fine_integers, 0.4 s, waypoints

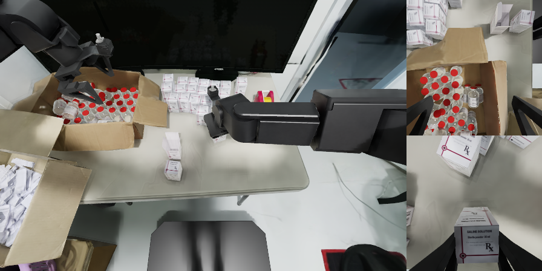R 526 -27 95, 26 9 -96, 35 -94 1, 40. L 573 287 239, -2 -32 -95, -100 4 1, 99. Base. Camera 220 25 591, 49 0 -87, -1 -100 0
52557,-2653,9450,-30228,-5512,-4329,3986,57264,28734,23947,20027,-20764,3212,9908,0,0,0

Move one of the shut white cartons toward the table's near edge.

46911,-2240,8893,-30404,-5444,-4205,3563,57334,28718,24115,20015,-20742,3286,9908,-5,-1,3
